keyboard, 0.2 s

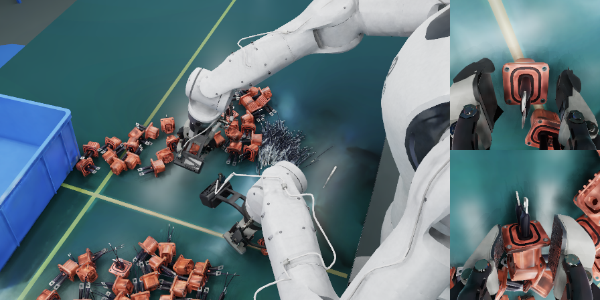R -87 976 928, -22 97 7, -92 -24 31, 42. L 39 974 670, -24 94 25, 66 -3 75, 52. Camera 1001, 0 72 70, 100 0 0

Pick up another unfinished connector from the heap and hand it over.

R> d1 r6 x18 L> r10
